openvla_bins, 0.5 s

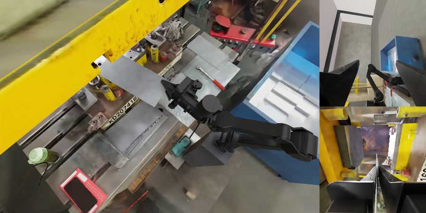R 15 -89 600, -75 -65 14, -9 31 95, 1. L 83 436 291, 97 -14 21, -12 47 87, 70. Camera 821, 0 -37 -93

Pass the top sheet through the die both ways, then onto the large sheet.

131 244 54 128 72 14 0 128 128 128 128 128 128 207
